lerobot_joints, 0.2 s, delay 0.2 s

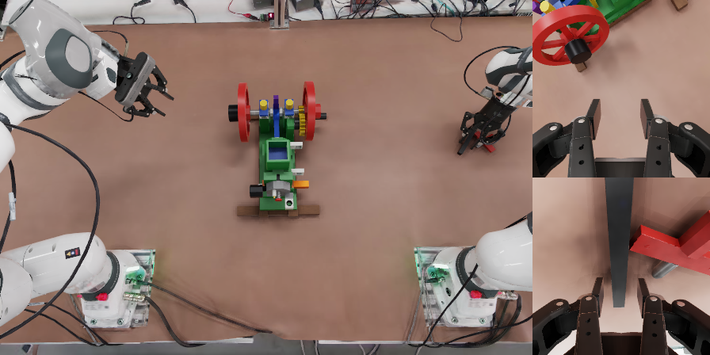R joints -8 29 -12 -120 14 119 7, 422 -644 18, -42 28 -87, -58 -81 2, 36. L joints 16 -21 -28 -139 -41 118 131, 423 320 300, -1 -42 -91, -86 47 -21, 43. Camera -47 30 1042, 33 2 -94, -1 -100 -3
{"right_j1.pos": -7.8, "right_j2.pos": 29.2, "right_j3.pos": -11.5, "right_j4.pos": -119.6, "right_j5.pos": 14.4, "right_j6.pos": 118.9, "right_j7.pos": 7.3, "right_grip.pos": 41, "left_j1.pos": 16.3, "left_j2.pos": -21.3, "left_j3.pos": -27.7, "left_j4.pos": -138.8, "left_j5.pos": -40.8, "left_j6.pos": 117.8, "left_j7.pos": 130.8, "left_grip.pos": 49}

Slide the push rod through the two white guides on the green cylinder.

{"right_j1.pos": -7.9, "right_j2.pos": 29.0, "right_j3.pos": -11.5, "right_j4.pos": -119.5, "right_j5.pos": 15.0, "right_j6.pos": 118.2, "right_j7.pos": 7.0, "right_grip.pos": 0, "left_j1.pos": 16.3, "left_j2.pos": -21.3, "left_j3.pos": -27.7, "left_j4.pos": -138.8, "left_j5.pos": -40.8, "left_j6.pos": 117.8, "left_j7.pos": 130.8, "left_grip.pos": 49}
